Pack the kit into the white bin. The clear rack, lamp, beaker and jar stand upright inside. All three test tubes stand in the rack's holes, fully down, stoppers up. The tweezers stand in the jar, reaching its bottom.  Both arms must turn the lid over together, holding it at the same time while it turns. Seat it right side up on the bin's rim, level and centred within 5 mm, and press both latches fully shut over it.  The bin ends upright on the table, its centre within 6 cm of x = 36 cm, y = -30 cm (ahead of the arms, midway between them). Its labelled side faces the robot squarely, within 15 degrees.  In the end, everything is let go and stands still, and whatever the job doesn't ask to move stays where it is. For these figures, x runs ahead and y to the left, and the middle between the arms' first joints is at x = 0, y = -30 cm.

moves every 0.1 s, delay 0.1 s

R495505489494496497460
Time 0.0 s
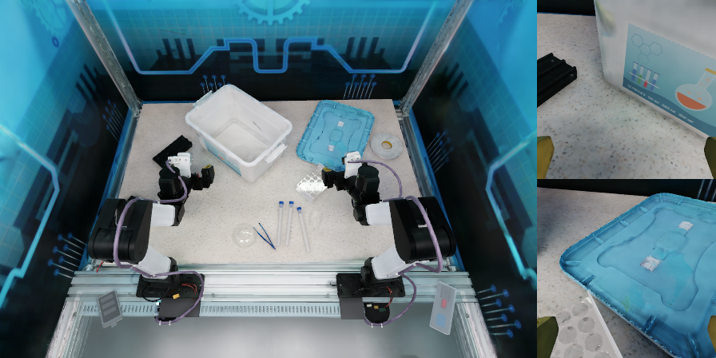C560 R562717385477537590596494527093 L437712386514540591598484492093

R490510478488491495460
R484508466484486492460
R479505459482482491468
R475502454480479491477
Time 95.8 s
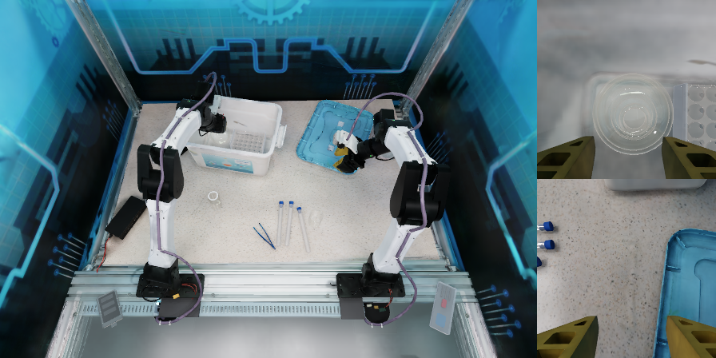C560 R557706387430570515517495598040 L451709430503588548600501493040

L527448460497507502500
L533450459499508502500
L532458460500507501500
L528469460498506502530
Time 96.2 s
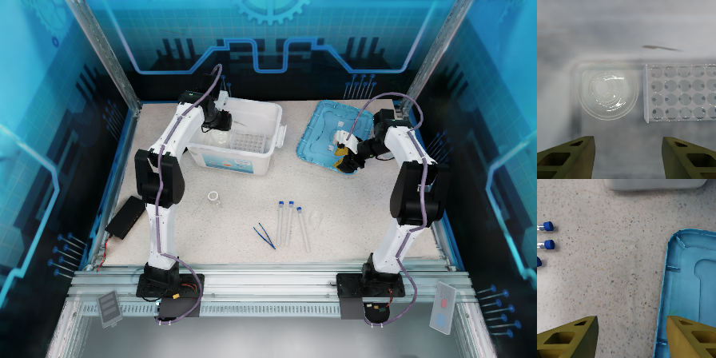C560 R557706387430570515517495598040 L460696422505588546599502486040

L526478458496505502530
L525485455494504502516
L526488453493503502500
L526488453494503502500
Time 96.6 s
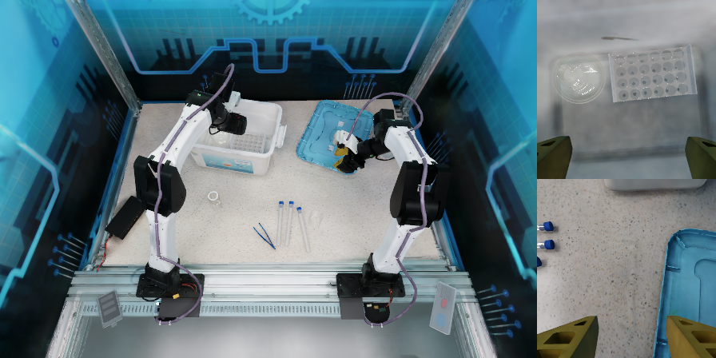C560 R557706387430570515517495598040 L470689413508589546598502478070

L525487454495503502500
L515490465496501502500
L515491465496501502500
L517492463495502502500
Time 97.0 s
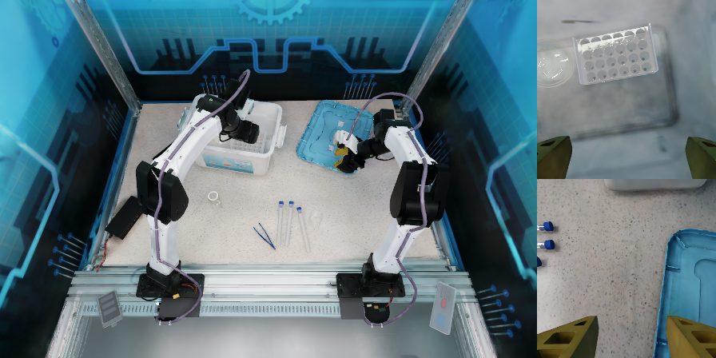C560 R557706387430570515517495598040 L480687403510590543596503472070

L521492458495503502500
L516492465496502502500
L516493464496502502500
L517495463496502502500
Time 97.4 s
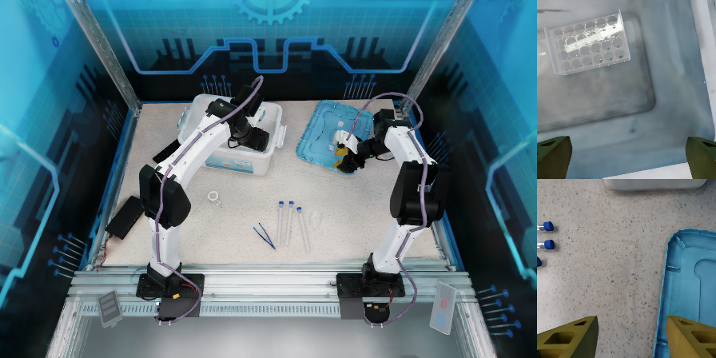C560 R557706387430570515517495598040 L489686394511591540594502467070

L520495459495503502500
L514495465496502502500
L515496464496503502500
L516497464496503502500
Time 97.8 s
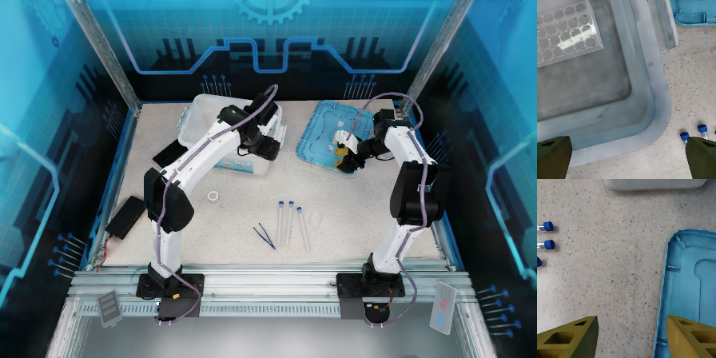C560 R557706387430570515517495598040 L497686386513592536593502462070

L520498460496503502500
L514497466496502502500
L515499465496503503500
L515501465496503503500
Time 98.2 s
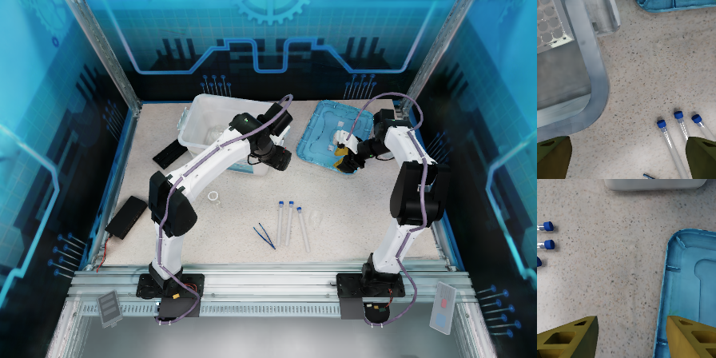C560 R557706387430570515517495598040 L506687377515593534590501457070

L519503462495503503500
L515503469496503503500
L516506468495503504500
L517509469495503504500
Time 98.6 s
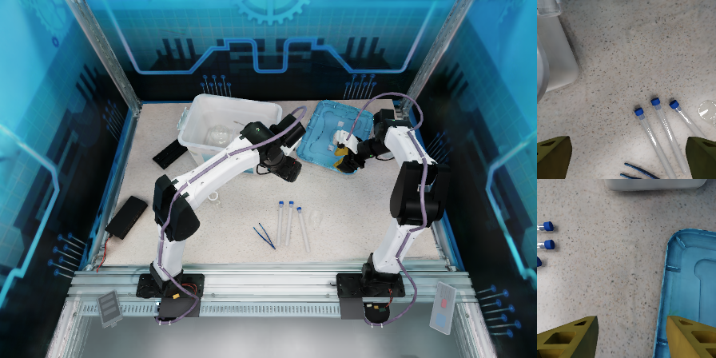C560 R557706387430570515517495598040 L513687368516594531588501452070

L521512466494504505500
L518512472495503504500
L519515472494504505500
L519517471494505506500
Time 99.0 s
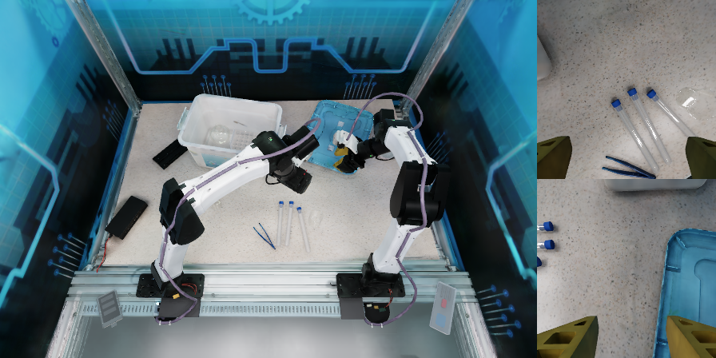C560 R557706387430570515517495598040 L520689360517595528585500447070

L524519467493506506500
L518517471494505506500
L519518470494506506500
L521519471494506506500
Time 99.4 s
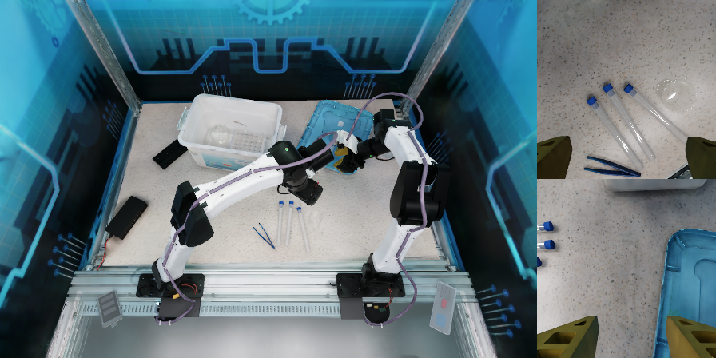C560 R557706387430570515517495598040 L528693352516596524581501441070

L519517475494505505500
L516519478494505505500
L512518480495504505500
L511516484496503504500
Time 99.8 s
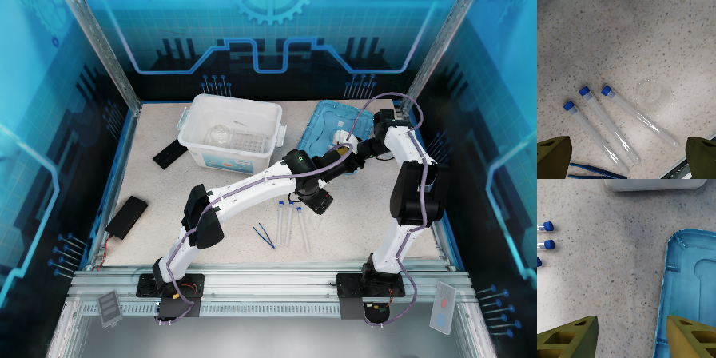C560 R557706387430570515517495598040 L535697347516596522577502436070

L511517486496503503500
L511518487496503503500
L512519489496502502500
L513519491497502501500
